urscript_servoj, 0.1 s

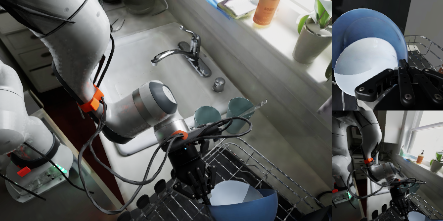R joints -20 5 -25 -147 -105 120 -31, 224 -495 352, -30 -91 -28, -95 29 8, 4. Camera 64 -514 932, 40 41 -82, 72 -70 0
servoj([-0.3456, 0.0861, -0.4412, -2.5594, -1.8409, 2.0861, -0.5404])
rq_move(245)

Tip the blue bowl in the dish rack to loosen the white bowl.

servoj([-0.3357, 0.0834, -0.4375, -2.5346, -1.8703, 2.0211, -0.4953])
rq_move(254)
